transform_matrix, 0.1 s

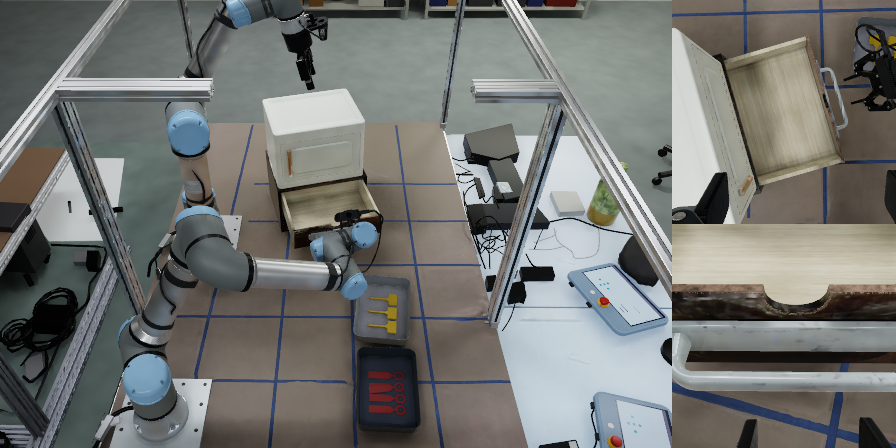R 525 184 159, -18 62 -76, 96 27 0, 58. L 426 336 692, 26 0 -97, -1 -100 0, 87. Camera 496 -1158 1490, 0 74 -68, 100 0 0
right matrix: -0.207 0.963 -0.175 0.525 0.735 0.271 0.622 0.184 0.646 0.000 -0.763 0.159; gripper: 0.058
left matrix: 0.966 -0.012 0.260 0.426 -0.012 -1.000 -0.002 0.336 0.260 -0.001 -0.966 0.692; gripper: 0.087

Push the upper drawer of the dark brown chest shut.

right matrix: -0.208 0.963 -0.174 0.506 0.741 0.271 0.614 0.298 0.638 -0.001 -0.770 0.158
left matrix: 0.966 -0.012 0.260 0.426 -0.012 -1.000 -0.002 0.336 0.260 -0.002 -0.966 0.692; gripper: 0.088
